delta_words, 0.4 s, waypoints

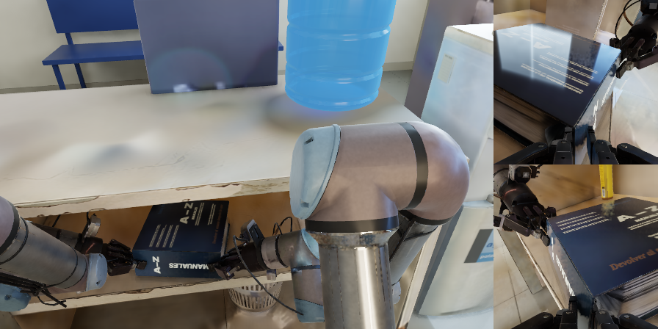R -104 723 610, -82 51 25, 40 20 89, 15. L -305 724 622, 79 57 21, 37 -19 -91, 18. Camera 774, -1 55 83, 100 3 0

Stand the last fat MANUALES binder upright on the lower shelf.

R right 115 up 19 near 81 tipaway 1 ccw 9 tipleft 9 close 15 L right 122 up 49 near 113 tipaway 1 ccw 9 tipleft 9 close 18
